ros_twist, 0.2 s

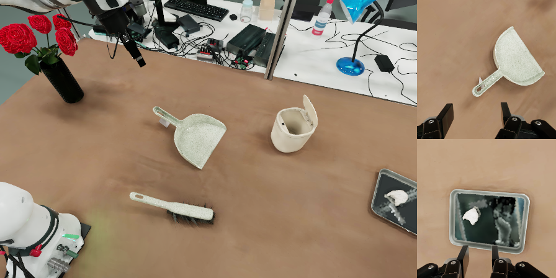R 491 -632 283, 2 16 -99, -16 -97 -16, 32. L 553 432 320, 5 -32 -95, -69 -69 20, 58. Camera 21 10 798, 53 18 -83, 32 -95 0

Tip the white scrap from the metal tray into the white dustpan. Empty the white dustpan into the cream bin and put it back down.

right_twist: {linear: {x: -0.040, y: -0.078, z: -0.180}, angular: {x: 0.15, y: -0.02, z: -0.09}}
right_gripper: {position: 0.032}
left_twist: {linear: {x: -0.015, y: -0.063, z: -0.167}, angular: {x: -0.32, y: -0.28, z: -0.79}}
left_gripper: {position: 0.058}
